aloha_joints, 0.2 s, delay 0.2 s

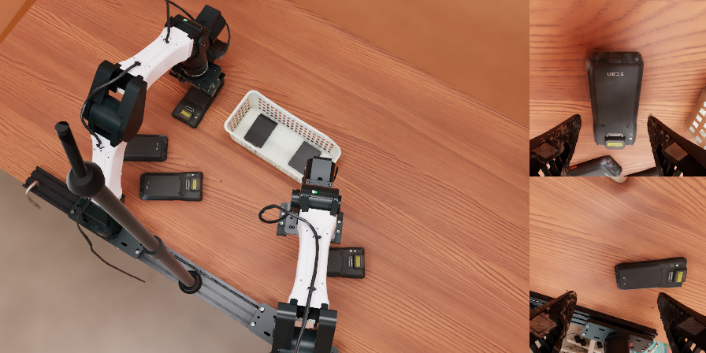R joints 23 82 61 -70 -1 -1, 212 -157 136, 0 0 -100, 39 -92 0, 81. L joints 1 122 94 -62 0 0, 404 256 61, 0 0 -100, 1 -100 0, 72. Camera -54 -205 1394, 24 15 -96, 52 -85 0
[0.012, 2.134, 1.635, -1.073, -0.004, 0.002, 0.75, 0.405, 1.425, 1.073, -1.228, -0.012, -0.012, 0.84]

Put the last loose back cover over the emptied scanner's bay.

[0.012, 2.120, 1.636, -1.086, 0.000, 0.002, 0.75, 0.405, 1.425, 1.073, -1.228, -0.012, -0.012, 0.85]
